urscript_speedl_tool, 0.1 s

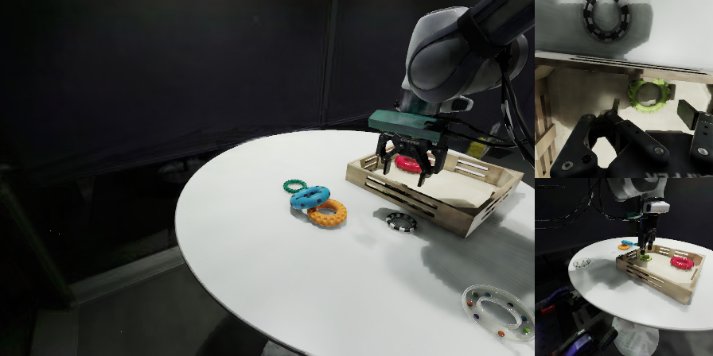R 320 320 550, 1 100 1, -65 0 76, 81. Camera 365, -2 49 87, 100 4 0

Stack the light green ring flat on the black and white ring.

speedl(in_tool([0.002, 0.003, 0.039, 0.00, 0.00, 0.00]), a=5)
rq_move(24)
